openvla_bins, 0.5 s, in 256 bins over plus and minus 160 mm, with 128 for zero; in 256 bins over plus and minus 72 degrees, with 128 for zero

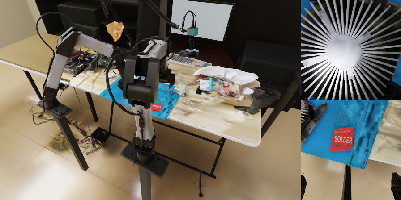R 47 -71 865, 4 58 82, 99 11 -13, 94. L -114 -58 1070, 32 85 43, -55 53 -64, 76. Camera 702, 0 -75 -66

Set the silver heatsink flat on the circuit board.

131 151 192 123 117 113 58 127 132 131 128 128 128 254
